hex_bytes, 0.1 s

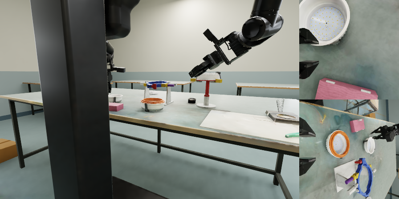R 216 7 735, -65 57 50, 62 0 79, 39. L -282 127 994, 1 99 13, -12 13 -98, 32. Camera 212, 0 18 98, 100 0 0

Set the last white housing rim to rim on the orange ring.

800800800800800800A0E7FF7E68038098037FEB3B
